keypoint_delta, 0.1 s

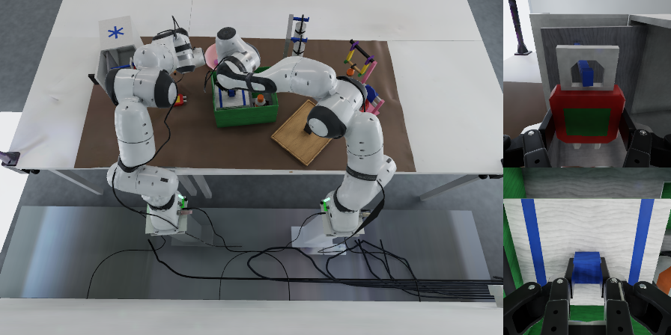R -85 1071 786, -1 100 0, 99 1 12, 27. L -549 1069 898, -97 20 -11, -11 0 99, 66. Camera 1193, 1 93 36, 100 -1 0

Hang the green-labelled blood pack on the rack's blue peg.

R501505498526501503473500497 L498500499504499460496499540
